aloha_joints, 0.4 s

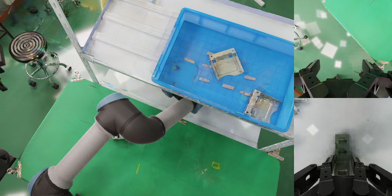R joints -199 -21 54 -136 -112 59, 835 -500 -87, 7 -42 -91, -99 -16 0, 34. L joints -203 -116 115 -88 -91 18, 329 251 324, -1 -1 -100, -65 -76 1, 85. Camera 197 -480 1135, 37 18 -91, 44 -90 0
[-3.546, -2.025, 2.006, -1.538, -1.582, 0.308, 1.00, -3.478, -0.363, 0.950, -2.374, -1.949, 1.027, 0.40]

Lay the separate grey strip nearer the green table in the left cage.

[-3.546, -2.025, 2.006, -1.538, -1.582, 0.308, 1.00, -3.475, -0.366, 0.950, -2.370, -1.950, 1.029, 0.00]
